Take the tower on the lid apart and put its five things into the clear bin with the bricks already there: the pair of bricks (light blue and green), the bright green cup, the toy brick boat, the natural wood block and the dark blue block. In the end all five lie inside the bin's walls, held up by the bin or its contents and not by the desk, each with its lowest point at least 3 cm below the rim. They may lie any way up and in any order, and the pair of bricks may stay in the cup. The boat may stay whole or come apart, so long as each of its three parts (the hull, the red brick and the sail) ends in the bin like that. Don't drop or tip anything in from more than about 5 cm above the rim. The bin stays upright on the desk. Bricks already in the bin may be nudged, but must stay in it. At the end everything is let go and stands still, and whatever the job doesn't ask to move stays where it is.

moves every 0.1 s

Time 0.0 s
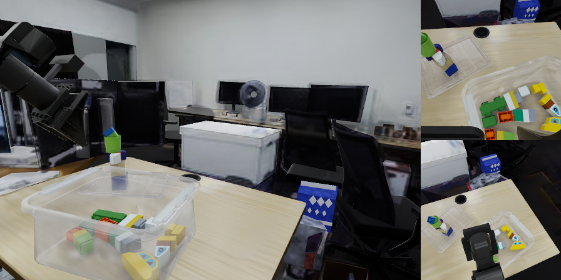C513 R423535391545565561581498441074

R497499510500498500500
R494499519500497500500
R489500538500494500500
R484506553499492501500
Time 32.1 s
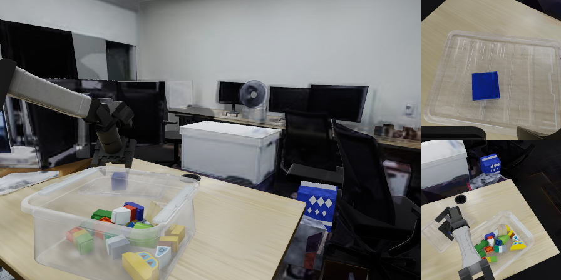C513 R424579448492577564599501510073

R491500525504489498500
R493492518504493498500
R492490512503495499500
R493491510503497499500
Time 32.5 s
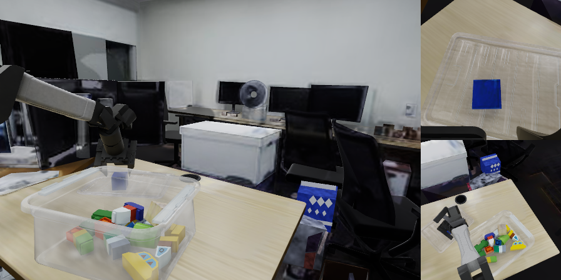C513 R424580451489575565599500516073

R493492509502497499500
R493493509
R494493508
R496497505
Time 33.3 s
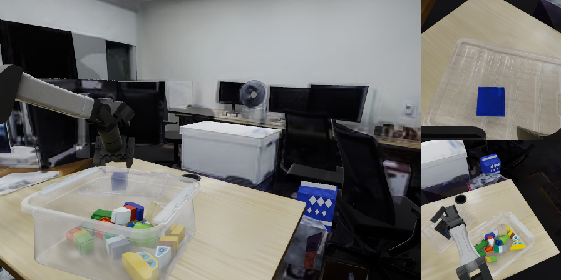C513 R422578453488574566598499519073

hold
R500507506
R498514512
R496523519
R494529524
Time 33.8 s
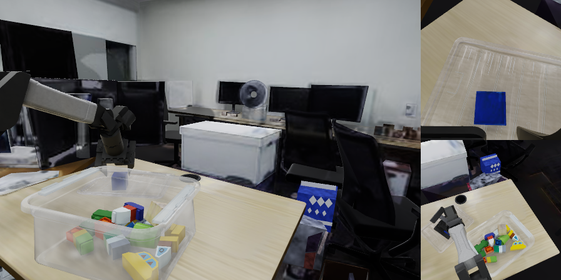C513 R421583457487574566598500520073

R495526525
R497522522500503500500
R500514517501504499500
R502508514502504499500
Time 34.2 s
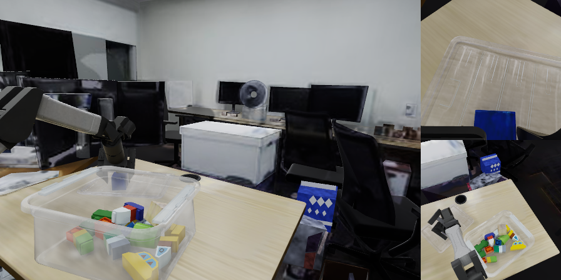C513 R419591463486575565598500521073

R503503509501504499460
R504500506501504499460
R504499504501503499460
R503499503500503499460
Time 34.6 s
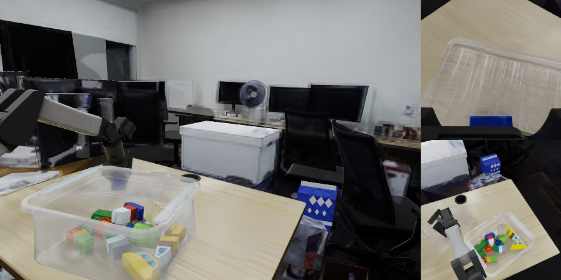C513 R419592465486574566598500520046

R503499503500503499460
R503499502500503499460
R501499501
hold
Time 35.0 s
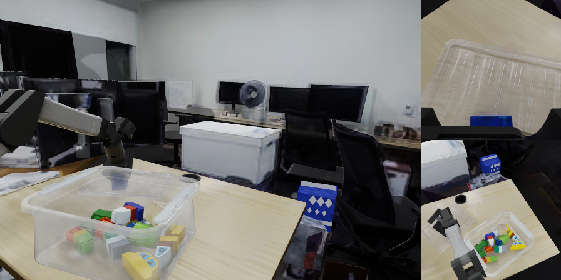C513 R419592465488574566598500518046

hold
hold
hold
hold
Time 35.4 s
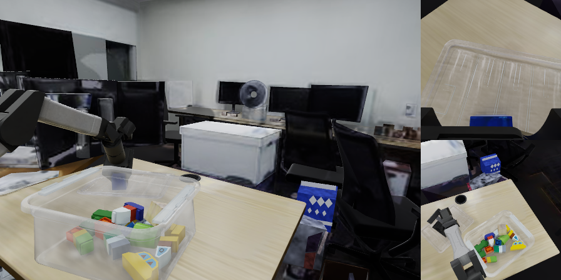C513 R419592465488574566598500518046

hold
R501488500500502500490
R501477500500505500490
R502455496499511501490
R503434493500516501490
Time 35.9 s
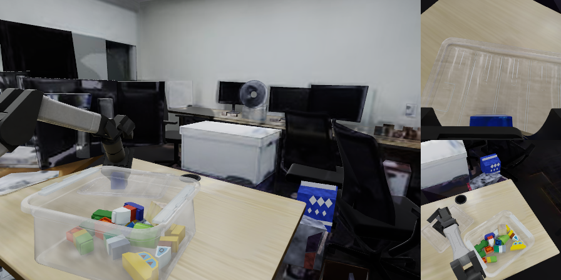C513 R419590463492578562599502511046

R507414486501520500490
R512394480504523499490
R516385473507524498490
R519386465508525497490
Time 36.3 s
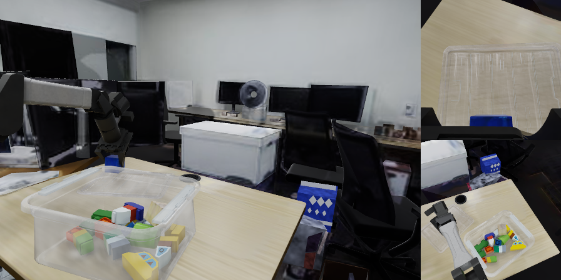C513 R419569455502582558600503491046

R520400452506526498490
R525414442503527499490
R529432431501528500490
R529446424500527500490
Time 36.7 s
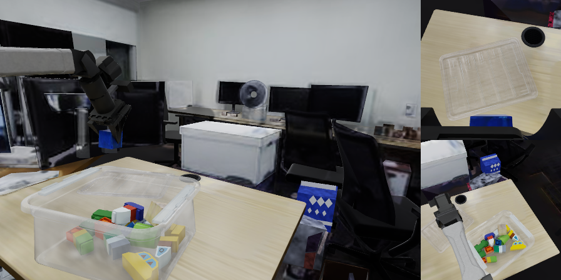C513 R425545438518581556594502467046

R526465417499527500490
R523480412498526501490
R522500414498526501490
R522514419499525501490
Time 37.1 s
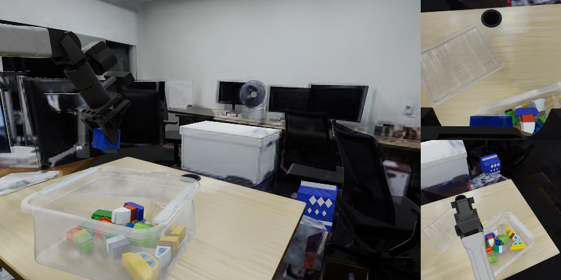C513 R432542412531583547582502443046

R519532425498525502490
R516543430497524502490
R513553440497524502490
R511557447497523502490
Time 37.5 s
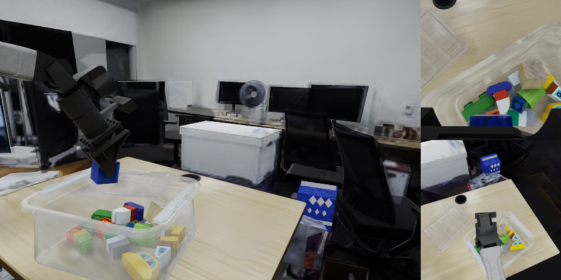C513 R439559393540585535565500424046

R509552459497521502490
R507546467498519502490
R506533479499515501490
R504529484499513502490
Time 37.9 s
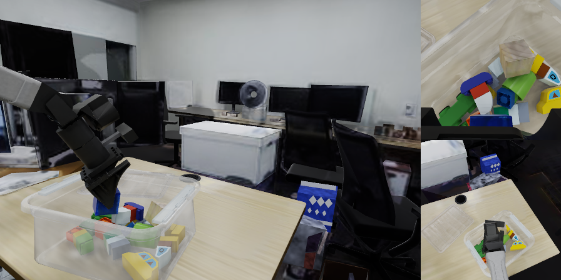C513 R441572386546585527552500414046

R501521487498509502490
R499515487498506503490
R497511487498504503490
R497511487497503503490
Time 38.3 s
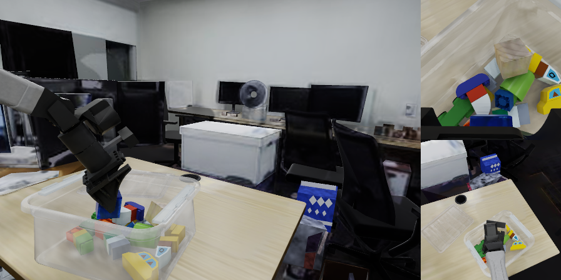C513 R442574386547584525548500412046

R497511487497502503490
R497511487497502503490
R496510489498502503490
R494510490497501503490
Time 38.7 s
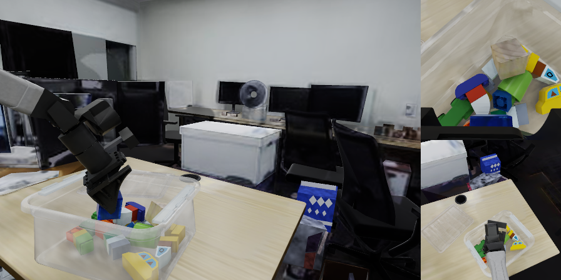C513 R443574386548584525546500411046

R494510490497500503490
R494509491497500503490
R494509491497500503490
R494509491497500503490
R494509491497500503490
R494509491496499503490
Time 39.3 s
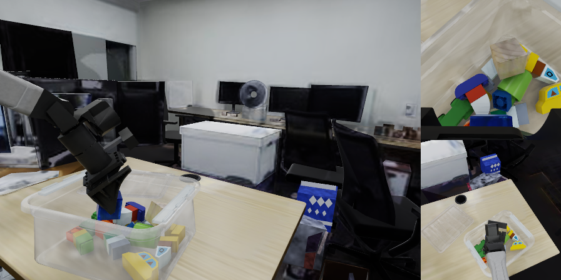C513 R443574386548584525545501411046

R494509491496499503490
R494509491496499503490
R494509491496499503490
R495509492497499503490
R495509492496499503490
R494509492496499503490
R495508492496499503490
R495508493496499502490
R495508493497499502490
R495508493496499502490
R494509492496499503490
R495509492496499503528
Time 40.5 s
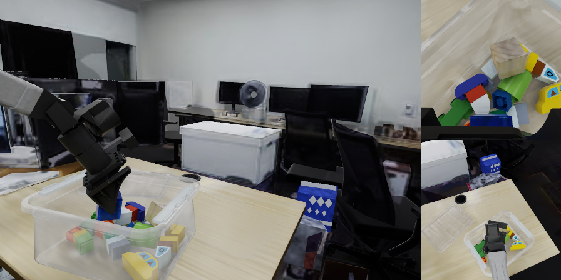C513 R443574385548584525545501411046

R495508493496499502528
R495508493496499502527
R504496504501499498506
R508487509504499496500
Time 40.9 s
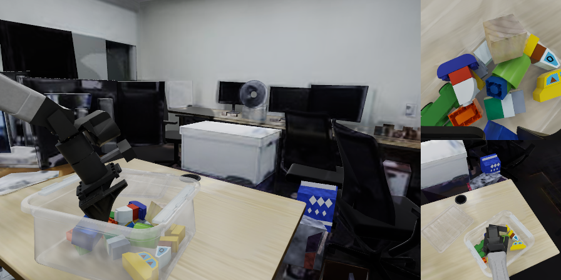C513 R439580381542588519546498411074

R508487509504500496500
R507487509504500496500
R507488508504500497500
R505489507503500497500
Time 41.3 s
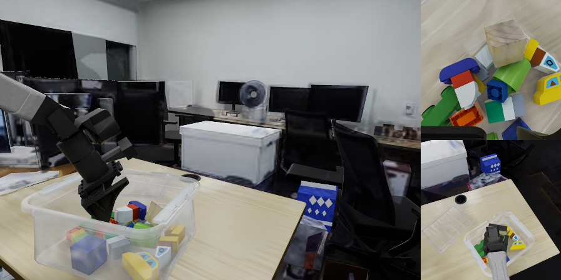C513 R440579382544588520546498411073

R504482505502500498500
R501477503
R500463502
R500452501
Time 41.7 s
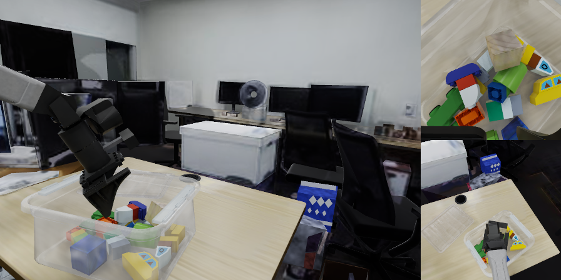C513 R441572382543588520546498411073

R502445502503500498500
R502444502503500497500
R500455501502500498500
R500466500
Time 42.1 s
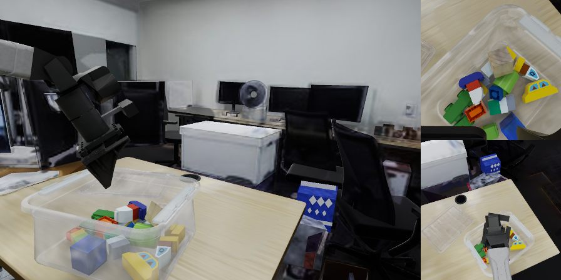C513 R442556383545587522546498411073

R499481499
R498492499
R497498497
R496500497
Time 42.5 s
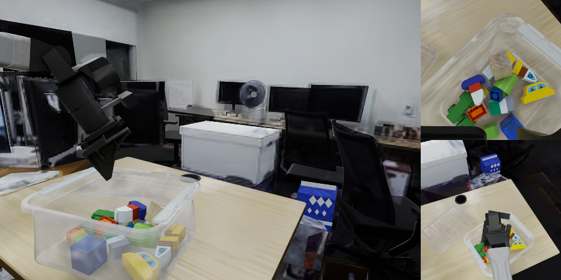C513 R443552384546586523546499411073

R497499497
R497499497
R498499498
R499498499
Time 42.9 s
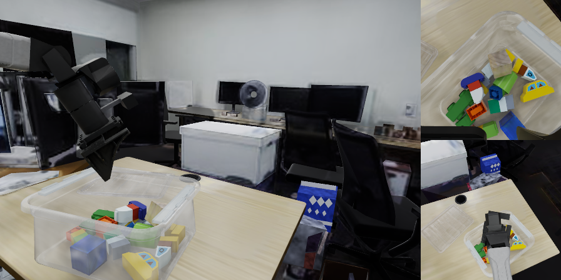C513 R442552383545587522546499411073

R499498499
hold
hold
hold
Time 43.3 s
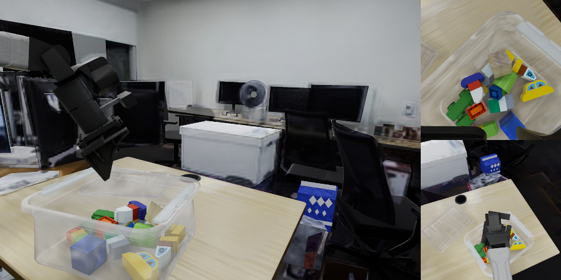C513 R442551383545586522546499411073

hold
hold
hold
hold
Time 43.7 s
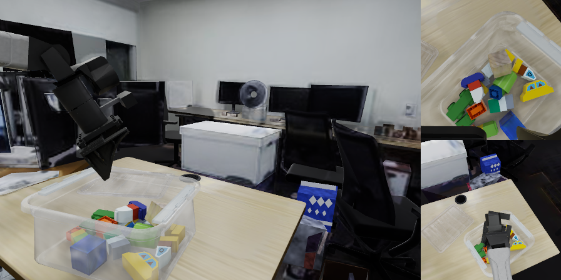C513 R442551383545586522546499411073

hold
hold
hold
hold
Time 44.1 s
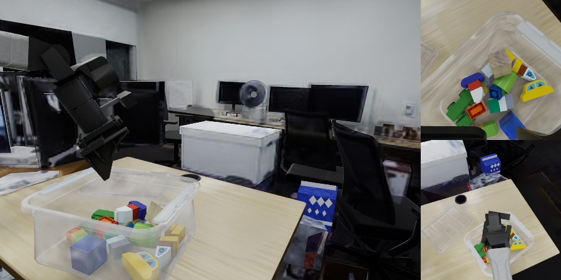C513 R442551383545586522546499411073

hold
hold
hold
hold
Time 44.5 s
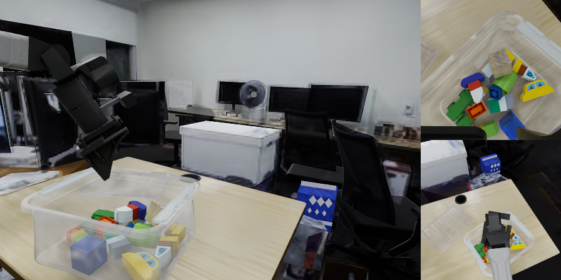C513 R442551383545586522546499411073

done
